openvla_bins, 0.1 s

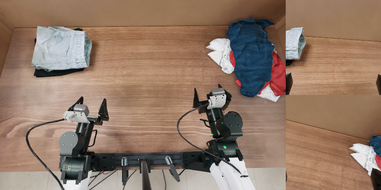R 262 -24 641, -7 -88 46, 97 -16 -16, 91. L -198 23 625, 14 -91 40, 98 8 -16, 95. Camera 790, 0 -31 -95

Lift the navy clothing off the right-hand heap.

135 118 137 118 146 136 223 128 128 128 128 128 128 255
